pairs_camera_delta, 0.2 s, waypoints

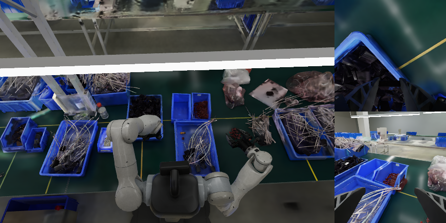R 421 140 1163, -41 -56 72, 90 -36 23, 82. L -130 174 1307, -18 41 89, -60 68 -43, 33. Camera 1321, -1 -56 -83

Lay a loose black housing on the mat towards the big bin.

L: position x=+12 y=+33 z=-10 rotation rx=+2.5 ry=-2.1 rz=+3.1 grip=-14
